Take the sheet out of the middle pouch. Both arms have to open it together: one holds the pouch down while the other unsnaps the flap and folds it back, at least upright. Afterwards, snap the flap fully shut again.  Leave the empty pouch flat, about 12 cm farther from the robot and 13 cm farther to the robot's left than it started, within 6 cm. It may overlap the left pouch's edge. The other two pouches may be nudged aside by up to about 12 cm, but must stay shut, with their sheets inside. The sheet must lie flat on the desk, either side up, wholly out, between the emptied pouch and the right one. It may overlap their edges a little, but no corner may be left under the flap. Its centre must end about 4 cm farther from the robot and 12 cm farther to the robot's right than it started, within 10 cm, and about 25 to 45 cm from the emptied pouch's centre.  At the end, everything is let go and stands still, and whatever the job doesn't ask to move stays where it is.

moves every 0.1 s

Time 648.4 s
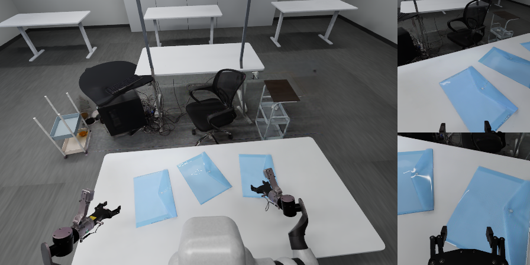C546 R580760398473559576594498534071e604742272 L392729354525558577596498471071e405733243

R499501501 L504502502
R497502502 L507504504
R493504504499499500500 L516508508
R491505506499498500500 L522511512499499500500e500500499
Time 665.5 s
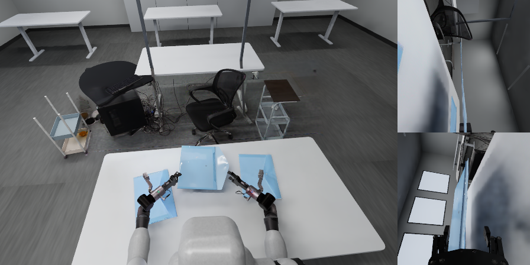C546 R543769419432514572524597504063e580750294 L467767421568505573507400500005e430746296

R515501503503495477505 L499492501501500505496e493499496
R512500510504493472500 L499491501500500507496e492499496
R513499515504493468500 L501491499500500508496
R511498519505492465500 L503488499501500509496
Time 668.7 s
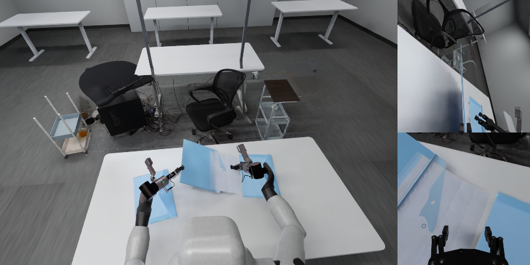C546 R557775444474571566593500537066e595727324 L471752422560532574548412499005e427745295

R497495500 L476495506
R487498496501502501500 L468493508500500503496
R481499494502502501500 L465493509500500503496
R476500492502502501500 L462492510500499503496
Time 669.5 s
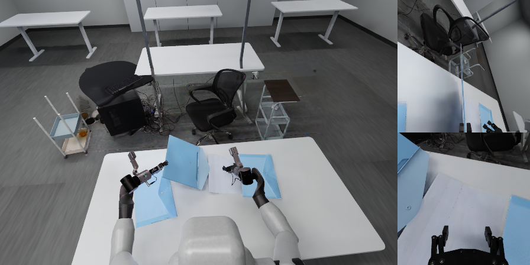C546 R543774440478566572595499530066e588735320 L445747427557536574555417499005e415736301

R476501493502502502500 L471495507499500503496
R484500495 L480498504
R489500496 L485497504500500502496
R496500498 L493500501
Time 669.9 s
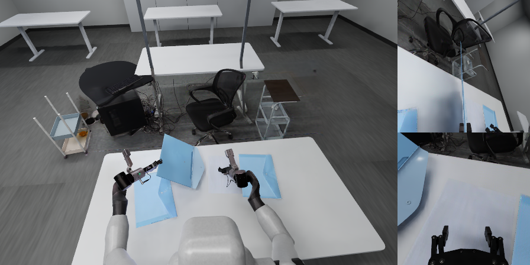C546 R537774438478564574596500529066e585738318 L438745428556538573557418499005e410731302

L497500500e494496499
Le495497498
hold
hold
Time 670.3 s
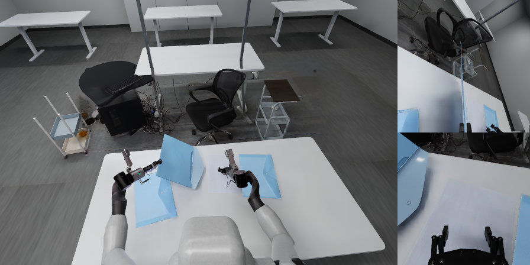C546 R537774438478564573596500529066e585738318 L438746428556539573558418499005e409731302

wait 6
R499504504500497500500 L502501503500500498496
R498507507500493500500 L505502505500499497496
R497512514500488499500 L511507509500499496496
R496515520501484499500 L515510512500500495496
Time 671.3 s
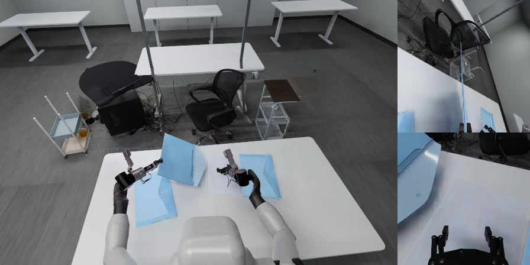C546 R533778441467564570591501542066e586734322 L440747431557535574554416499005e411731304

R496518523501482498500 L516511513499501494496e507495512
R496518524500482498500 L517510513499500493496e508494513
R494513522500487499500 L513510511499500495496
R492508519500491499500 L512509507499501496496
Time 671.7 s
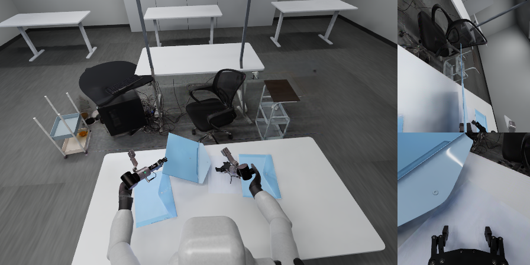C546 R530785449453564561579500561066e581725333 L445750436560531574546411499005e414729308

R489504514500495499500 L506506504
R487500511 L504505501500500498496
R486499507 L502505500
R486499505 L502506500
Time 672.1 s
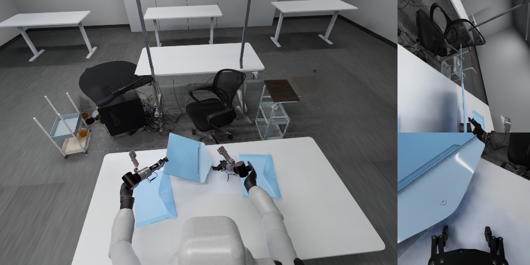C546 R525786452452564560578500563066e573721338 L446752437561529574544410499005e415729310

R492495504500501500500 L502509500
R496490504 L502512500
R498484504501502501500 L501518500
R499480504501503501500 L501522500
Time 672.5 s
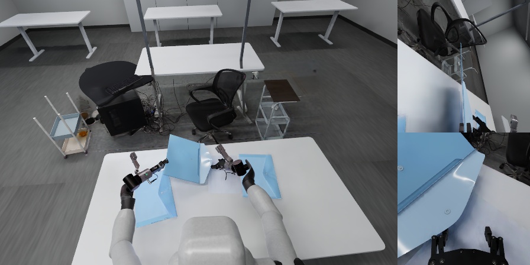C546 R522782453453564561579500561066e572720338 L446757437561529574544410499005e416729310

R491479505502505501500 L502522499
R484479506502507501500 L502520499
R470482506503508502500 L502516500
R461485507503509503500 L501512500
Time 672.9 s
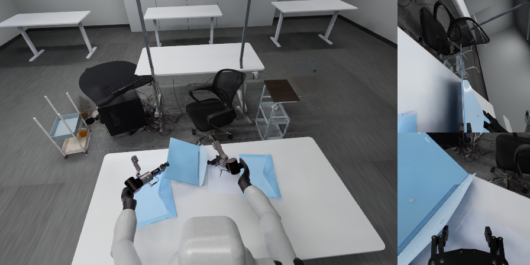C546 R515774456460561568586498552066e569722337 L446764437561529574544410499005e417729311

R456491505502508503500 L502508500
R456494506502507502500 L503505500
R460498505502507502500 L502503500
R463500504502506502500 L501501500
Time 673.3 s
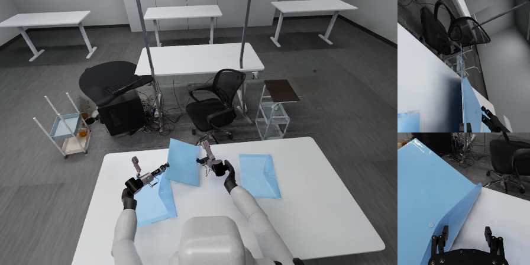C546 R499773457466558574591499542066e556721338 L446766437561529574544410499005e417729312

R473508502501505501500
R480513501501504500500
R489513500
R493511500
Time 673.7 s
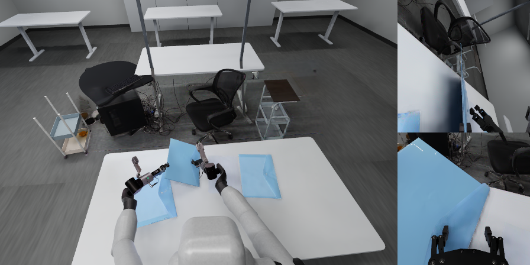C546 R492778457470557577593499537066e545717338 L446766437561529574544410499005e417729312

R496508500
R498505500
hold
hold
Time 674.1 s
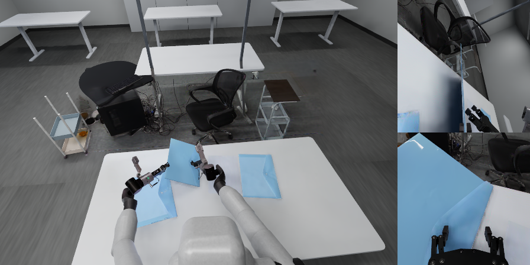C546 R491780457470557576593499537066e542715339 L446766437561529574544410499005e417729312

hold
hold
hold
hold
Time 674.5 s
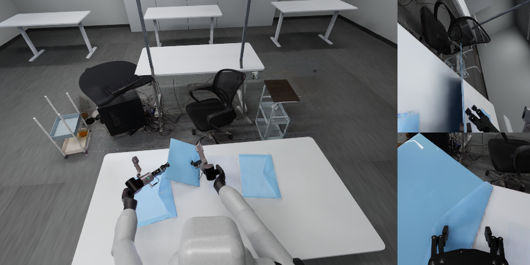C546 R491780457470557576593499538066e542715339 L446766437561529574544410499005e417729312

hold
R501494499499500501500 L500504500500500501514
R503488496 L499507500499500502511
R509484493 L498511500499500503526
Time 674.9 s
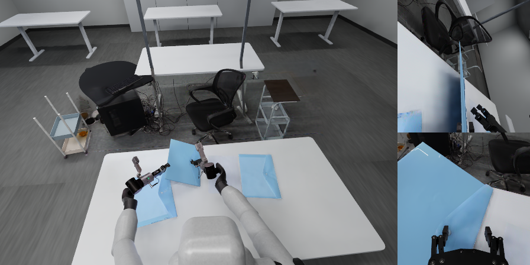C546 R491775457469557576593500538066e548718338 L446768437560531573546411500017e417729312

R511485489 L497512501500500504519
R512486485 L498513500500500505527
R512489481 L499513500500500505518
R515491474e537520484 L500513500500500505521
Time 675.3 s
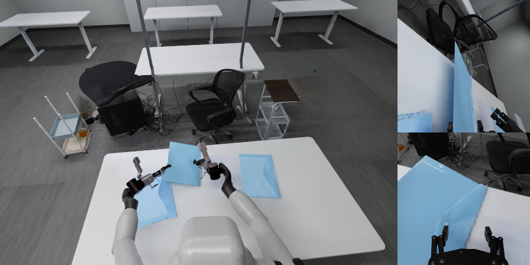C546 R496769451469557576593500537066e560727334 L445773437558535573552415500047e418729313

R516491468e539520481 L501513500500500506513
R517493465 L501512500501500507516
R515494463 L502511499501500507510
R515495466 L502510498500500505510
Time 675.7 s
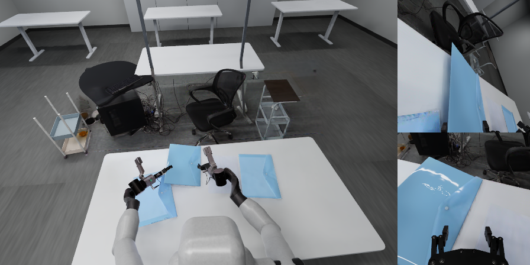C546 R504764438469557576593500537066e573734327 L445777437554540574560420499065e418729312

R514496469 L502508499500500503506
R509498476 L500506500500500505500
R506501483 L499505499500500508500
R502502491 L497503499501500513500
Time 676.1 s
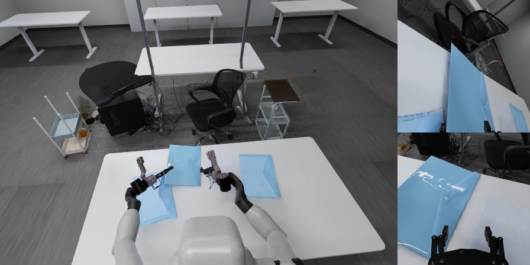C546 R507762431469557576593500537066e579738321 L445779437550546574568427500070e418730312

R501503495 L494504499501500516500
R500503497 L493503499501501514500
R500504498 L492503500501501512500
R500504498 L487495496500500508500
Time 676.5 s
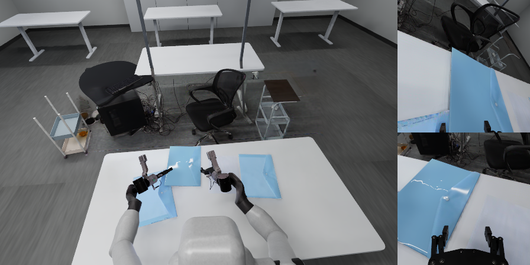C546 R508762430469557576593500537066e579738321 L442780437541554574581441499070e416730310

R499504498 L485485493500500505500
R499503498 L480478488e486504484
R500502499 L480475485500500501500e485504481
L481476483
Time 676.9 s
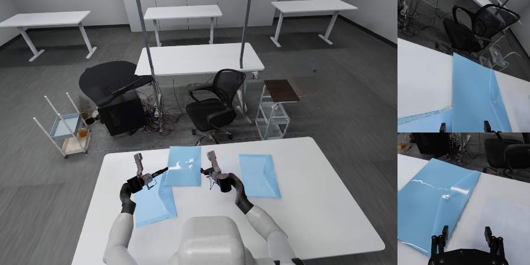C546 R508763430469557576593500538066e579738321 L436771431539556573583444499070e410730304

L484478482
L487481480
L488481480
L490486484
